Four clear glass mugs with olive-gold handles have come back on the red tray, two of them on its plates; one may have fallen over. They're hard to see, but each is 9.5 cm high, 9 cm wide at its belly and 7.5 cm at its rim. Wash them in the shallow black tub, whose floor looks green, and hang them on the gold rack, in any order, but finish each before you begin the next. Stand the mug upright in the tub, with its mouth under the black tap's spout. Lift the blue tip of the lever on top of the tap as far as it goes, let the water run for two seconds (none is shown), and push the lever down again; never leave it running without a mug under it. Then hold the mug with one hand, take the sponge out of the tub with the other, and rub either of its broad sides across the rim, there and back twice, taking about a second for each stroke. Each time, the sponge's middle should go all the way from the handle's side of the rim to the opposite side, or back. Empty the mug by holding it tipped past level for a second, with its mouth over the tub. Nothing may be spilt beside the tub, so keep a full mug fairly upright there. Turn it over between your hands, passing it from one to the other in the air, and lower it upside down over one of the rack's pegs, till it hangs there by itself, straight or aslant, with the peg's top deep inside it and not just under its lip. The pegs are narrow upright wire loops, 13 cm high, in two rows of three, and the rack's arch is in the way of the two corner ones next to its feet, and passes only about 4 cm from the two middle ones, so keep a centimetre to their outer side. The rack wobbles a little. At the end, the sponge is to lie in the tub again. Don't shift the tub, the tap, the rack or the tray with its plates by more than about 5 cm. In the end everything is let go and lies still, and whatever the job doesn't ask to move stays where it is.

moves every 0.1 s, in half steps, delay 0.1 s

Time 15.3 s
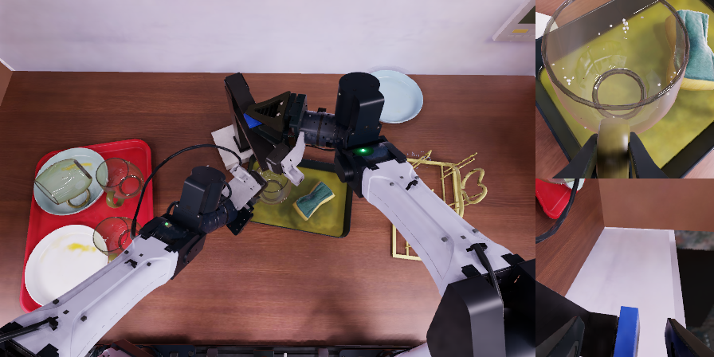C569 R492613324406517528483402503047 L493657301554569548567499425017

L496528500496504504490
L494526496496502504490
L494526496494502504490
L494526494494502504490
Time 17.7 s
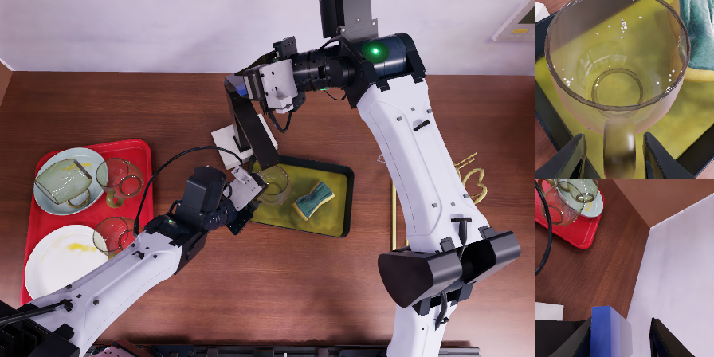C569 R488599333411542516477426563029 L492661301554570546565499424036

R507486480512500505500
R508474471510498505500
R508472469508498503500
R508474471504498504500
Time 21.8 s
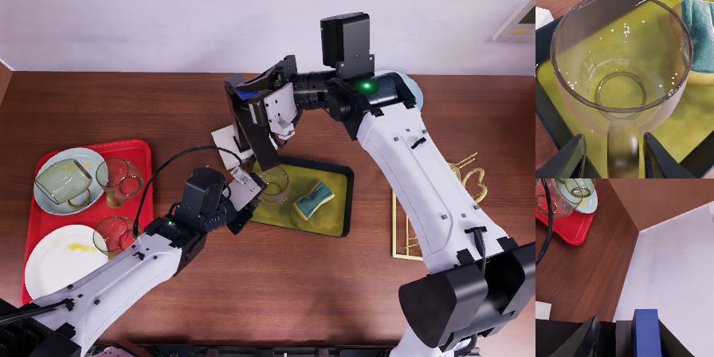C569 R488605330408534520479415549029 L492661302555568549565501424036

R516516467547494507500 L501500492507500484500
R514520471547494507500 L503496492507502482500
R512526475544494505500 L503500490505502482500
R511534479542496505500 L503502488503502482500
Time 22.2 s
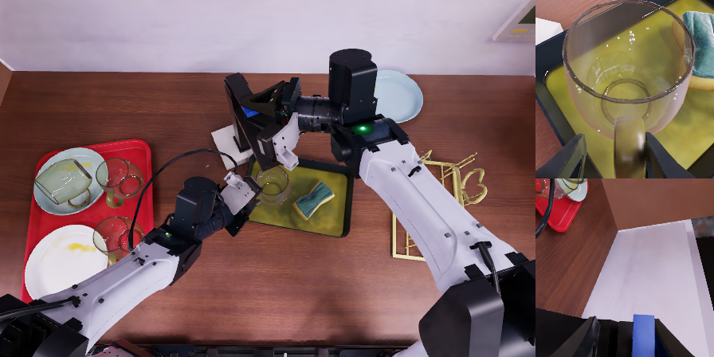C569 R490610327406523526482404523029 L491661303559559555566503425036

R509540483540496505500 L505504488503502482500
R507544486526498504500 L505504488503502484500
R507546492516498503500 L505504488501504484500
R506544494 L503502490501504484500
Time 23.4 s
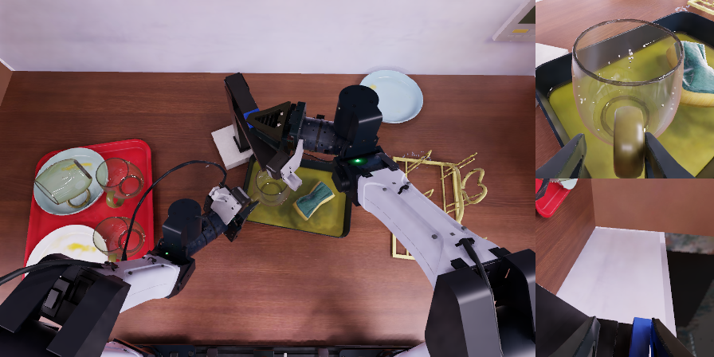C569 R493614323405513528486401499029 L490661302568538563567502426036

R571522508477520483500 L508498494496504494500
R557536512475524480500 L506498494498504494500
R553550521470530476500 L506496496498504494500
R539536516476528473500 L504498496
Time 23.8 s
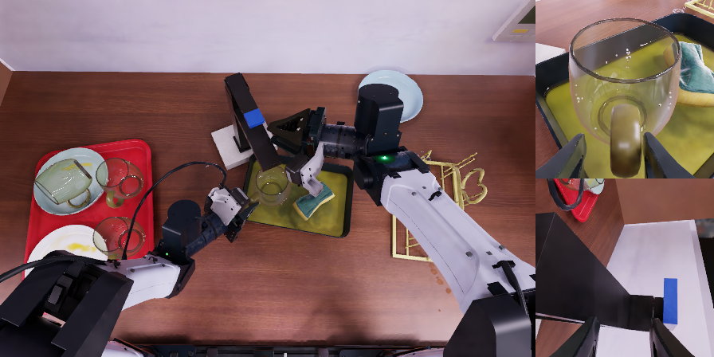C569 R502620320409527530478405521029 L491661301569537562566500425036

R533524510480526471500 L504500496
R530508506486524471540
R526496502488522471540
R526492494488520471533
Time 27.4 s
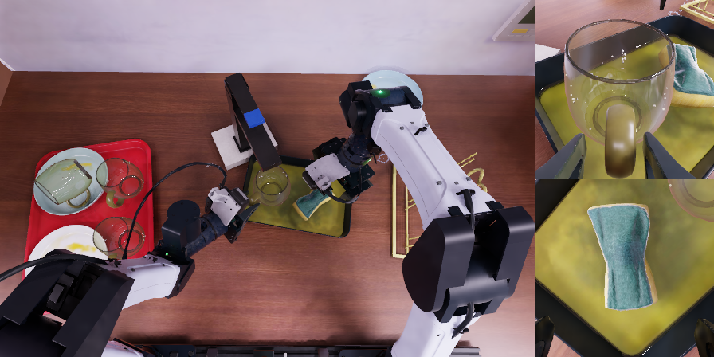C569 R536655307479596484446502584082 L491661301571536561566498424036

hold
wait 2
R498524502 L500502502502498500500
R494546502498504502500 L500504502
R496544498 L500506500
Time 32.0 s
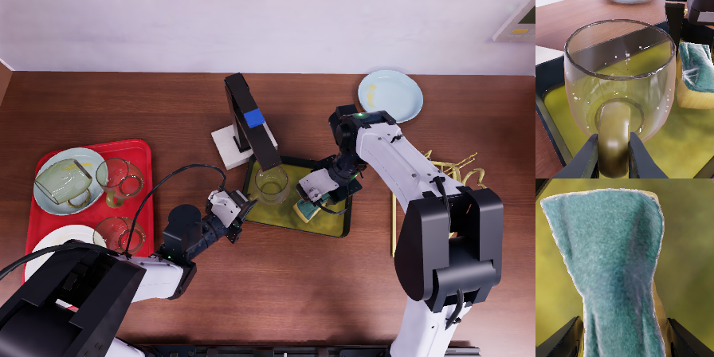C569 R534670304478595479449507586047 L491661301570533563567500426017

R505398522514512503490
R509392515514520503490
R509400511512522501490
R515396509512532501490
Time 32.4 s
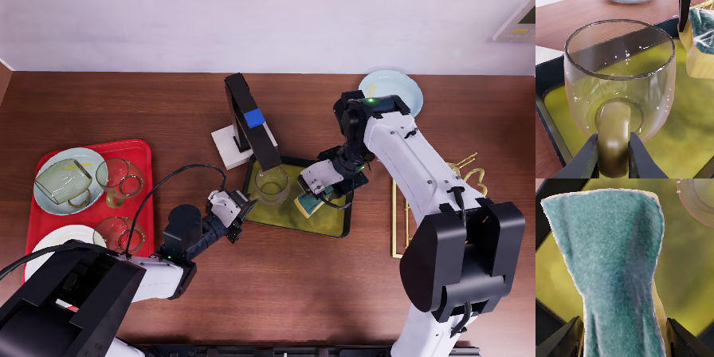C569 R534658305478596481452506588046 L491661301570533563567500426017

R520394507512542501490
R518414507510538503490
R518412505510542503490 L502492500
R518412497508546501490 L506488500
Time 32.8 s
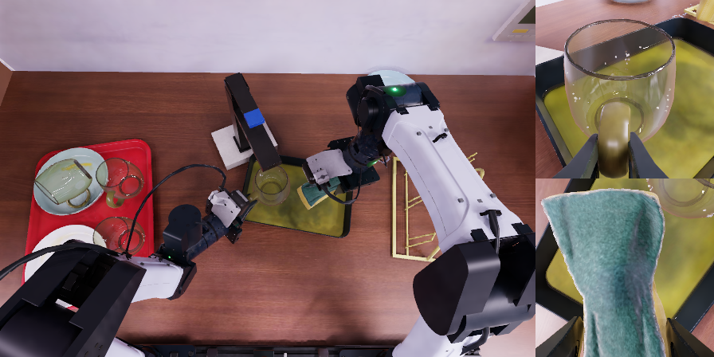C569 R535646304475596488467504594046 L491661301570534563567500426017

R518412493508554501490 L526484492500504498490
R516414495510558501490 L545480483500508498490
R510442493506558500490 L568480474502514496490
R505472492500558500490 L580478471504516494490
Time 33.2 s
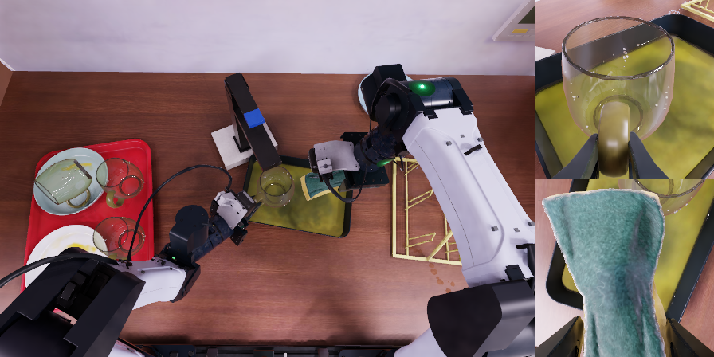C569 R536635303474596496490501599046 L495661299570537562566501425017

R505494490496544498490 L561478482504512494490
R502510496496546498490 L552482493504508494490
R498520502498548496490 L546488499506506494490
R496510504498554496490 L538492504505504492490
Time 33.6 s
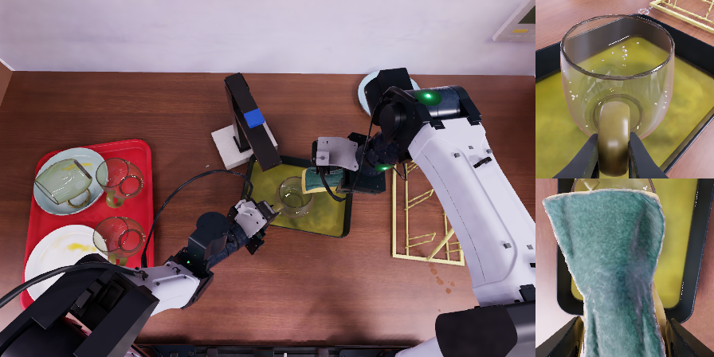C569 R536637302473596500514504599046 L505661293574537556560501420017

R496500506498556496490 L524498506504502494490
R503480512500556498490 L511496509502500494490
R507468514502554498490 L507496510
R509466513504544500490 L505496510
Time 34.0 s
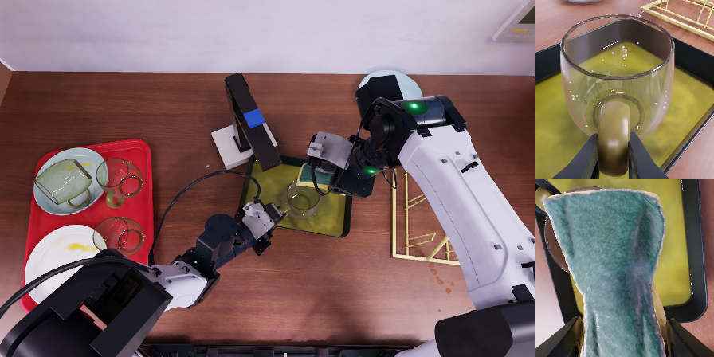C569 R535639303475597503539507592046 L508662293576536555558501419017

R507462514508534499490 L505496510
R505474514510522499490 L504496508
R505486514512512497490 L504496508
R504500508510506497490 L504496508
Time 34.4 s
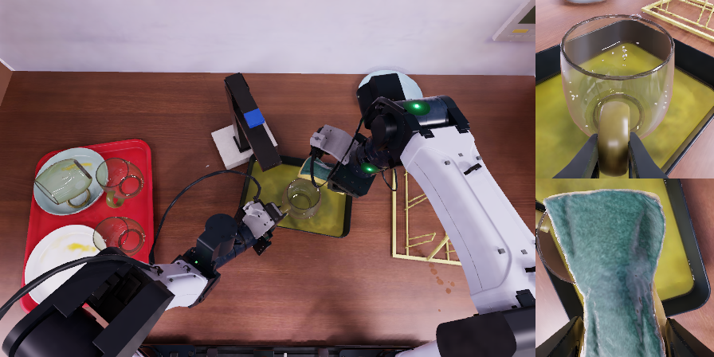C569 R535638305475597506553508585046 L508662293576535555559500419017

R506512500506504498490 L504496508
R506512498 L502496506
R504506500506502498490 L500496502
R504500500506502498490 L500496502
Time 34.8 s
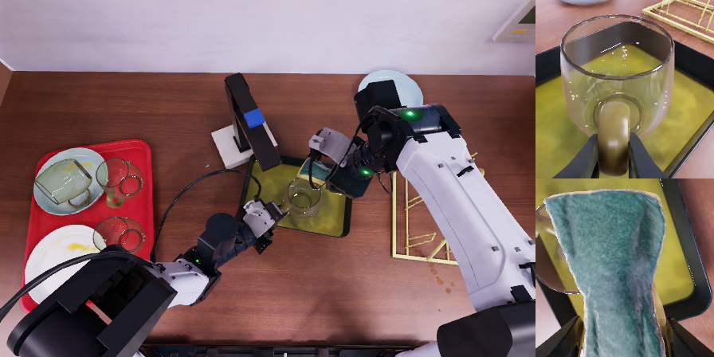C569 R535643305476597507554507584046 L509662294576535555559500419017

R504498502506502498490 L502496502
R504500500506502498490 L502496500
R504502502506500498490 L502496500
R504498500506500498490 L502496500
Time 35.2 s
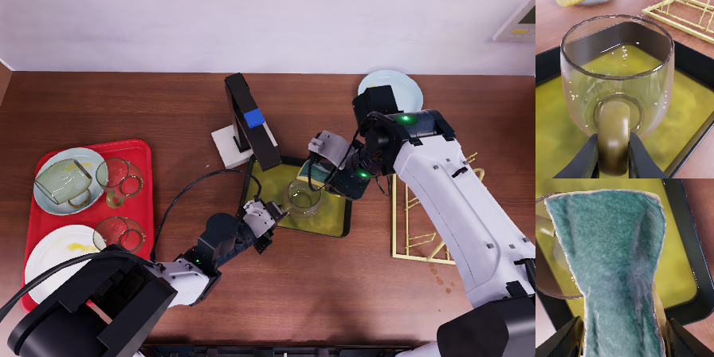C569 R535645305476597507554507584046 L509662294576535555559500419017

R504490502506500498490 L500496500
R504488502506500498490 L500496500
R504486502506500498490 L502496500
R504486502506500498490 L502496500
R504486502506500498490 L502496500
R502486502506500498490 L502496500
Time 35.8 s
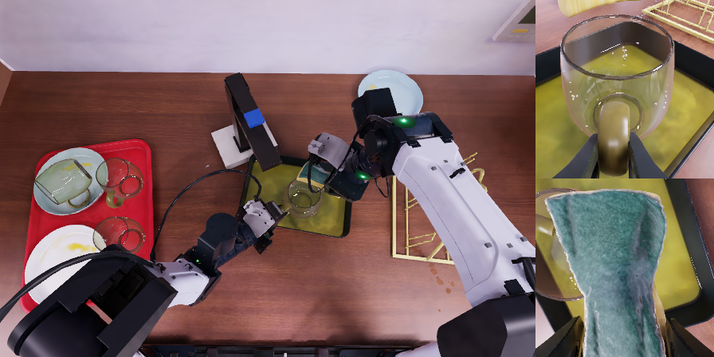C569 R535646305476597508554507584046 L509662294576535555559500419017

R502490502 L502496500
R502496502
hold
hold
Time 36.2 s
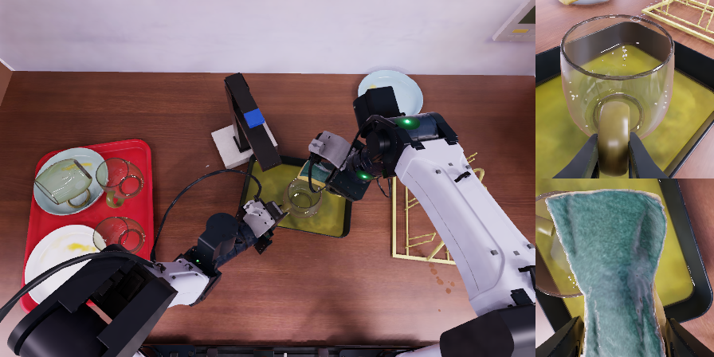C569 R535645305477597510554505584046 L509662294576535555559500419017

hold
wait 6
R504504498502498498490
R508508494
R508506494
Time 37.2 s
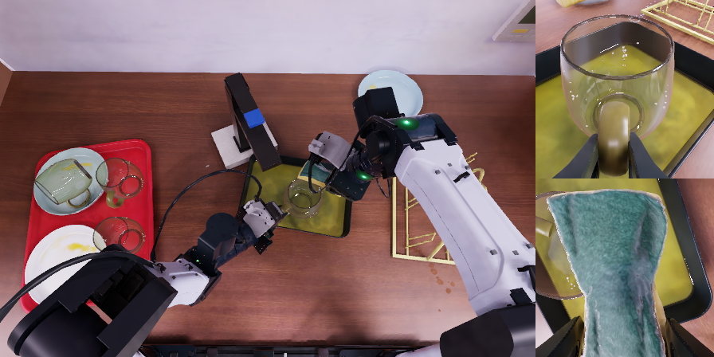C569 R535645305477597510555504584046 L509662294576535555558500419017

R508506496
R506508500
R506508500
R504508500
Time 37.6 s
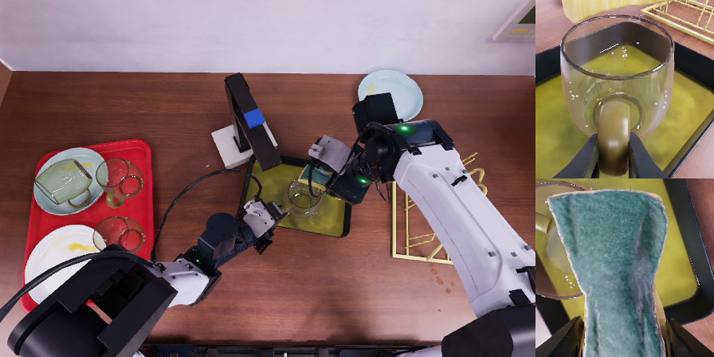C569 R536647304477597510554504584046 L509662294576535555558499419017

R504510502
R504510500
R506512500
R506516500
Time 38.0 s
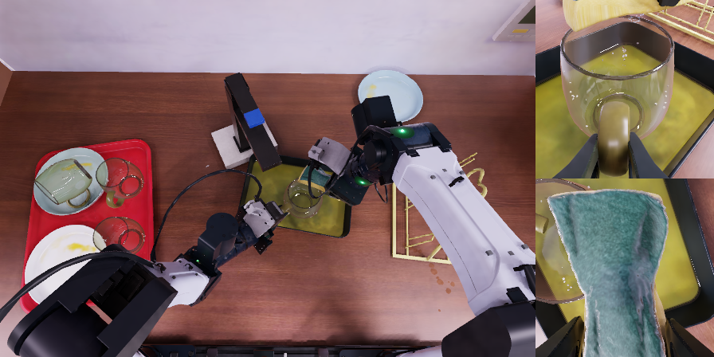C569 R536649304477597511554503584046 L509662294576535555558499419017

R500500500500500500490
R500500500
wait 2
R502504498
R502510498500498498490
R485510479
R470510462
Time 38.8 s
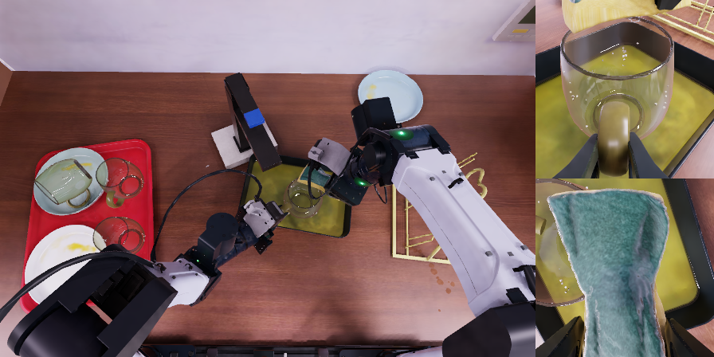C569 R536649304477597512554502584046 L509662294576535555558499419017

R448508443
R431510426492498501490
R438516432490500501490
R442516434490504501490
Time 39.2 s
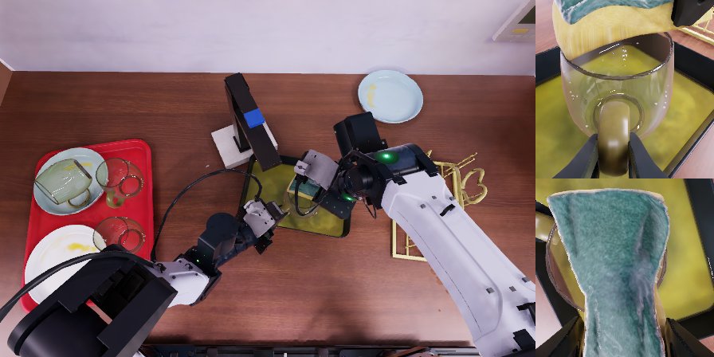C569 R528648297478596515552499586046 L509662294576535555558499419017

R442516436490506501490
R459512449492506501490
R476512467494506500490
R491514481494506498490
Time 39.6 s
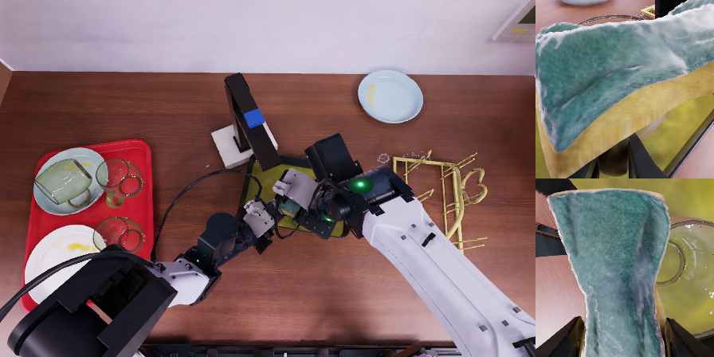C569 R519649289478597513551500586046 L509662294576535555558500419017

R497512488494504498490
R499512492494504500490
R523512513494502500490
R544512533494502500490
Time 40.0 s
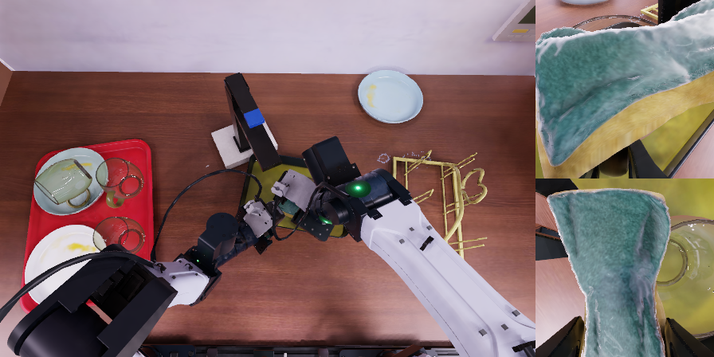C569 R519649289478597514553500585045 L509662294576535555558500419017

R540512534
R549514545494500496490
R553514551494496496490
R560514556
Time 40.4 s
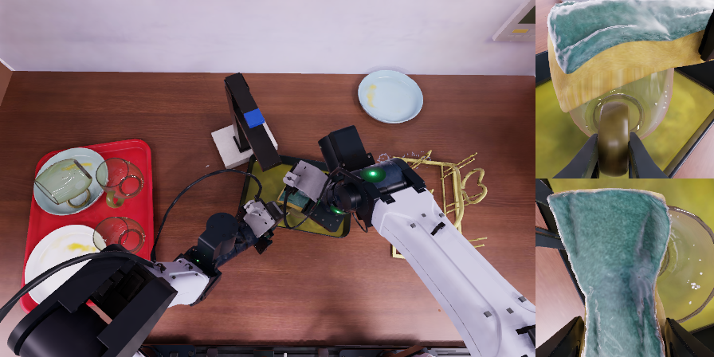C569 R525649294476596513554502584045 L509662294576535555558500419017

R566518560496498496490
R570518560496496496490
R553518547496496496490
R530518528496496496490
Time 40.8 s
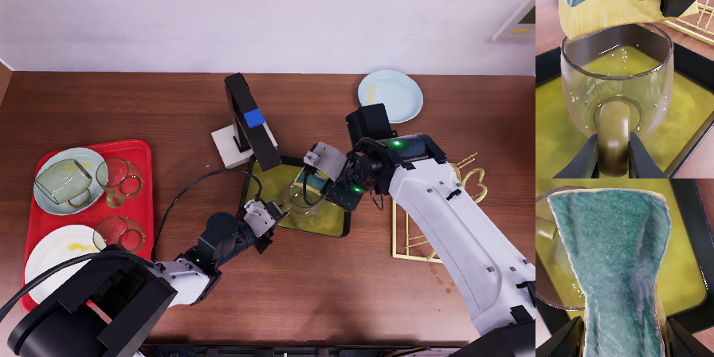C569 R535649303477596514555501583045 L509661294576535555558500419017

R513514515496494498490
R507516510
R502516506
R481520483
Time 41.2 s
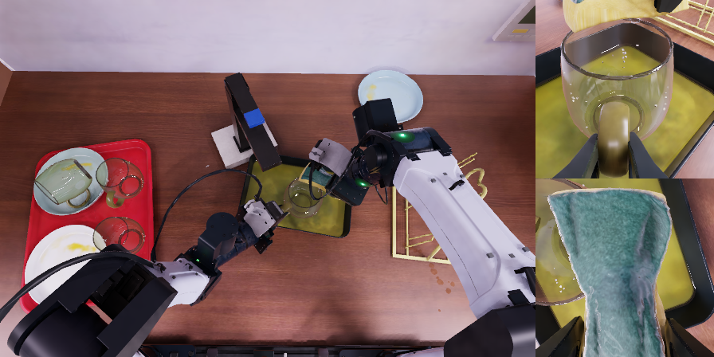C569 R536650305477596513554501584045 L509661294576535555558500419017

R460522462
R461522460
R446520443490500501490
R435524430488500503490
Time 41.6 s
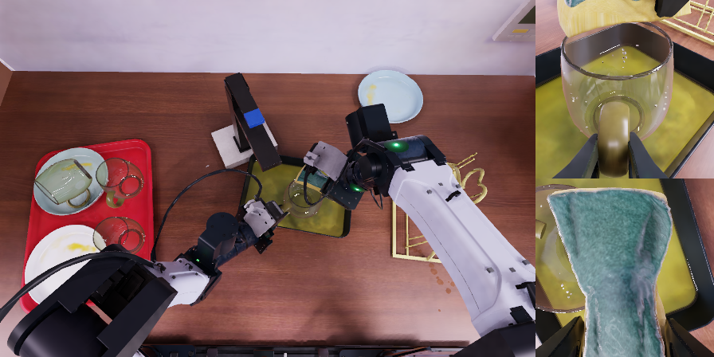C569 R533649303479596517554497584045 L509661294576535555558500419017

R437524426486500503490
R433524422484500503490
R435524422484502501490
R452522439486504501490
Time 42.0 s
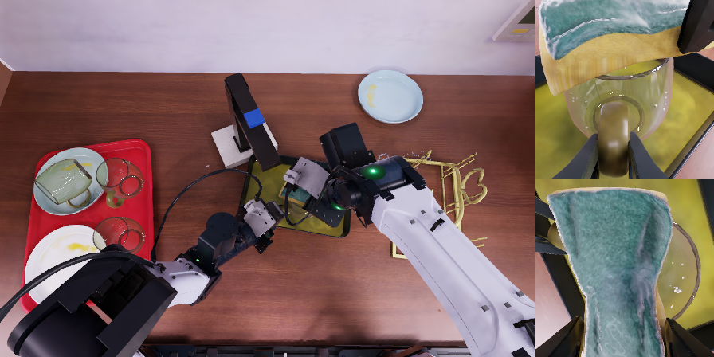C569 R523649294478596517552497586045 L509661294576535555558500419017

R473520458488506501490
R486522471488506501490
R493520478488504501490
R497518482490502501490
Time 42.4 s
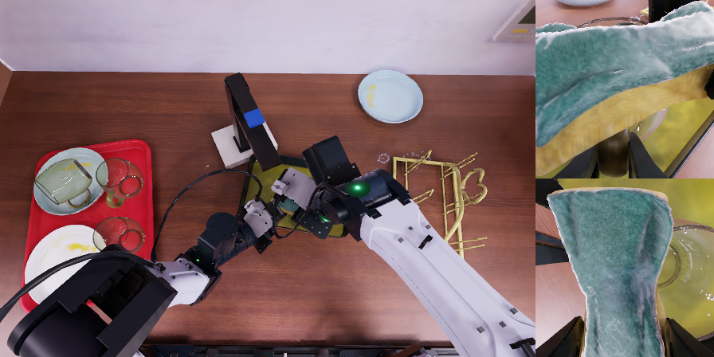C569 R519649290479596516553498585045 L509661294576535555558500419017

R520518505490500501490
R542518525490500501490
R538518526490498501490
R551518541492498497490
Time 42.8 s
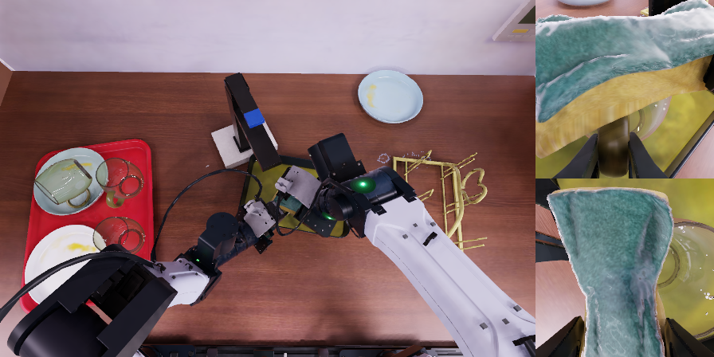C569 R521649291476596515554500584045 L509661294576535555558500419017

R555520545494498494490
R559518548494498494490
R552522537494498492490
R546522531494498492490
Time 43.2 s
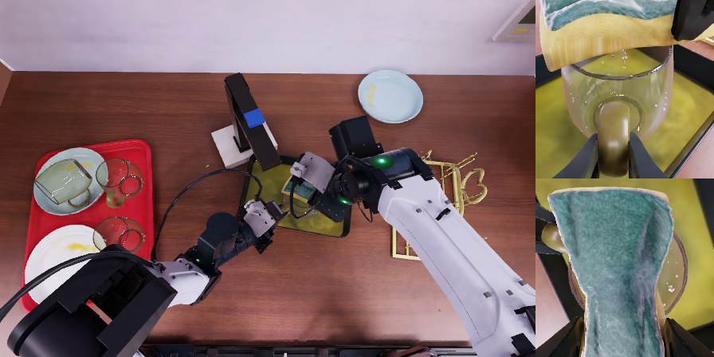C569 R527649298474596514554502584045 L509661294576535555558500419017

R542522527494500492490
R540522528494500494490
R534520524494500494490
R529520520494500494490
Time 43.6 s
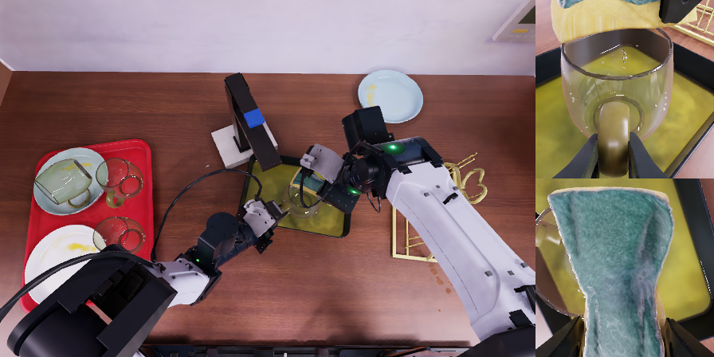C569 R532649302475596514553501585045 L509661294576534555559499419017

R527518518494500494490
R527518518494500494490
R527518518496500496490
R523518517496500496490
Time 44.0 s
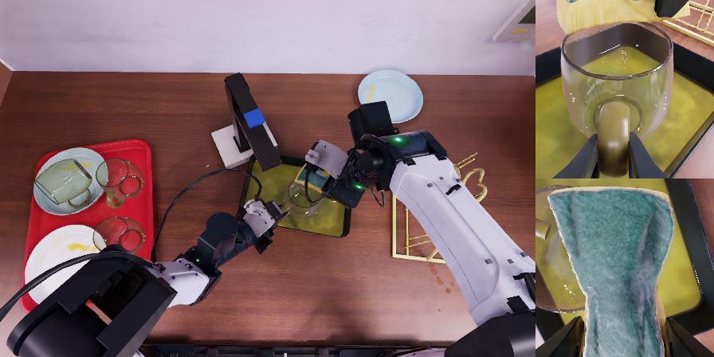C569 R534650304476596514553501585045 L509661294576535555559499419017

R519520513494500496490
R513518511494500496490
R513518509494500496490
R513518509
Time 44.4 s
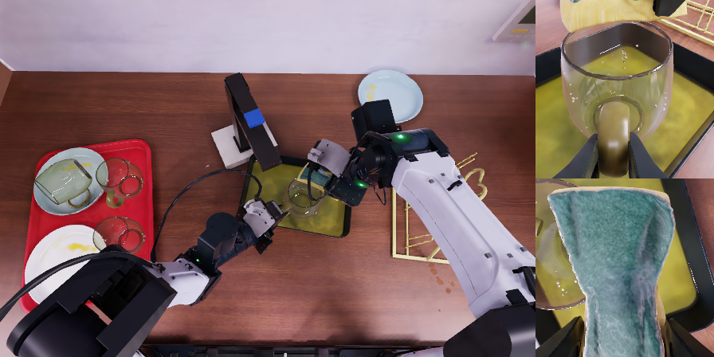C569 R535650305476596513553501585045 L509661294576535555559499419017

R512516507
R500500500500500500490
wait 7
R506488504
R513476509
R521468519
R528466530
R520478525 L488496501
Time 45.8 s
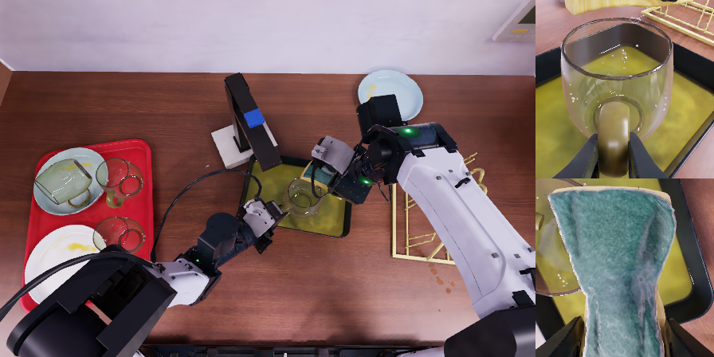C569 R537648305477597512554502584045 L509661294576534555559499419017

R509494515 L474492502
R501502508 L452478505
R498502506 L435466510
R498502506 L448464509
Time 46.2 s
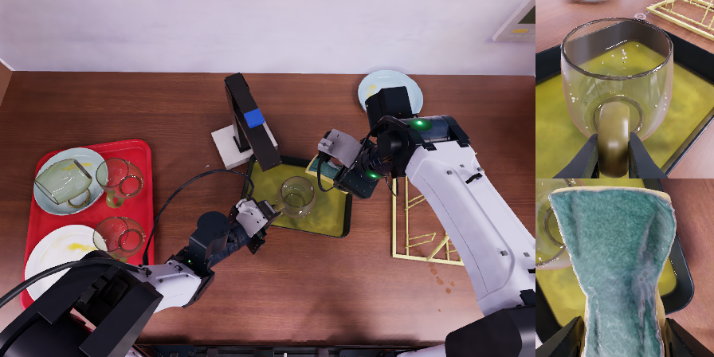C569 R540645307477596514554501584045 L503660294575536556560499420017

R498500506 L452456505504506498490
R498500506 L452454501502508498490
L458458499504508498490
R498514496500492502490 L472458502506510496490
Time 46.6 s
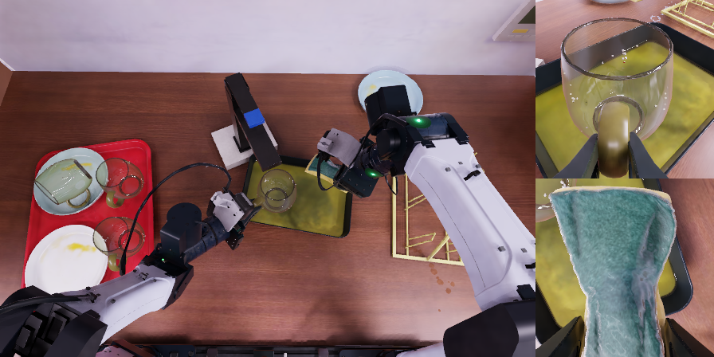C569 R540645308477596513553501585045 L493654296573537557562499422017

R495532488498484500490 L482470495502510498490
R491560479496472500490 L492480497502510498490
R488586469494464498490 L500480500506508496490
R488578467492466499490 L504486502504506498490
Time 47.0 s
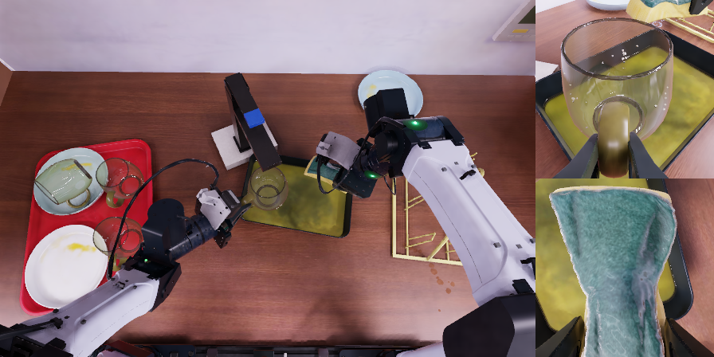C569 R539649308476596513546500589045 L489651296574536556561499420017

R488574467494468498490 L504490502502506498490
R486564473496470498490 L502492502
R486564471496472498490 L502492504
R486548473494478500490 L504492504
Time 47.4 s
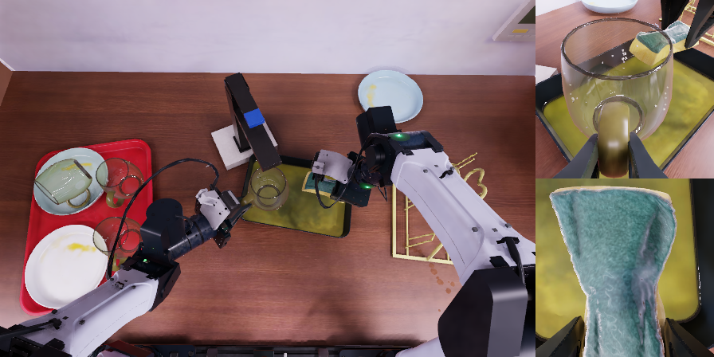C569 R539659305476597508533501594045 L489650296576535555559499419017

R487542477496484500490 L504492504
R487540483498490500490 L502492506
R487542481496492500490 L503490508
R487542479494494500490 L503492508
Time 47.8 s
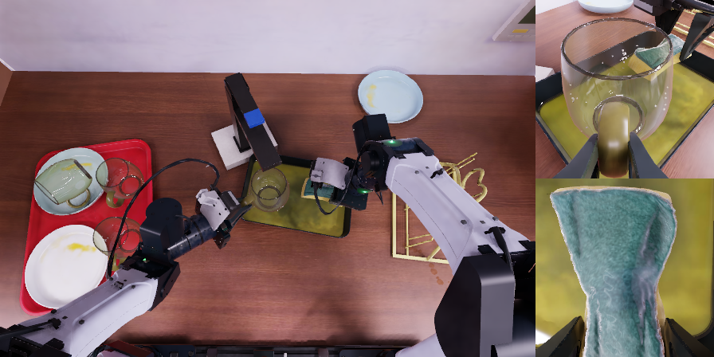C569 R539665304476597506527500596045 L489650295576535554558499419017

R487536481494494500490 L500496504
R489534481494494500490
R489532481496496500490
R489532481
